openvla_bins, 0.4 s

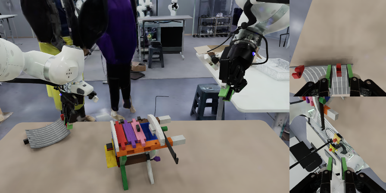R 239 -4 637, -44 87 -23, 67 48 56, 21. L -335 123 944, -17 92 36, 57 39 -73, 32. Camera 567, -2 -90 -44

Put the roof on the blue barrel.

128 128 128 128 128 128 60 127 132 129 128 128 128 83
